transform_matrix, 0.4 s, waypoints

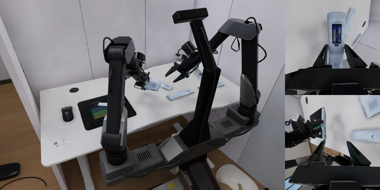R 311 -84 149, 33 62 -71, -4 -74 -67, 67. L 367 43 104, 37 -51 -78, 47 -62 63, 49. Camera -472 418 694, 75 -31 -59, -39 -92 0
right matrix: 0.943 -0.040 0.331 0.311 -0.249 -0.744 0.620 -0.084 0.222 -0.667 -0.711 0.149; gripper: 0.067
left matrix: 0.802 0.470 0.369 0.367 0.598 -0.621 -0.508 0.043 -0.009 0.628 -0.778 0.104; gripper: 0.049

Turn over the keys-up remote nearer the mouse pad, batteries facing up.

right matrix: 0.869 0.275 0.412 0.270 0.152 -0.939 0.307 -0.105 0.471 -0.205 -0.858 0.119; gripper: 0.068
left matrix: 0.839 0.385 0.385 0.313 0.431 -0.902 -0.038 0.055 0.333 0.198 -0.922 0.069; gripper: 0.036
